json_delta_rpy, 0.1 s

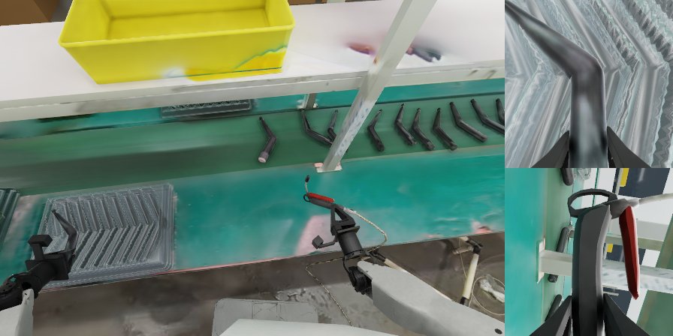R 444 -187 125, 96 26 -9, 6 14 99, 25. L 274 643 87, 66 6 -75, 10 -100 0, 28. Base. Head 4 60. Camera 157 65 894, 48 2 -87, 5 -100 0

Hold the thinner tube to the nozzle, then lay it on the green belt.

{"right": {"grip": 0.00}, "left": {"position": {"x": -0.5, "y": 0.0, "z": 1.9}, "rotation": {"roll": -0.1, "pitch": 0.3, "yaw": 0.2}, "grip": 0.00}}
